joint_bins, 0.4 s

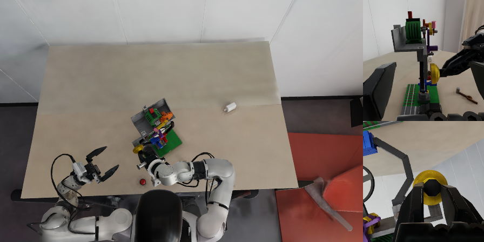R joints -87 -33 67 -28 -57 -11 60, 258 110 183, 58 62 -53, -60 76 25, 17. L joints -75 117 -122 -17 -109 -60 -66, 227 212 241, 62 -77 13, -78 -63 -1, 78. Camera 26 -43 1092, 38 1 -92, 4 -100 1

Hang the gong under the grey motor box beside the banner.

153 123 120 124 124 146 109 0 128 128 128 128 128 128 128 251
